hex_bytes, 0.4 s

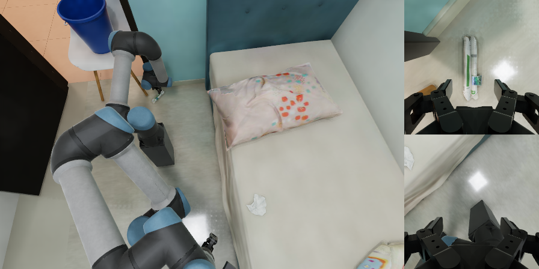R -1 728 -114, 2 100 1, -55 2 -83, 85. L -399 1388 1013, 0 100 -1, 79 0 -61, 62. Camera 1492, 0 92 39, 100 0 0

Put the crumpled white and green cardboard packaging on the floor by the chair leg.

8008008008008008000047DE8097B180080080045C
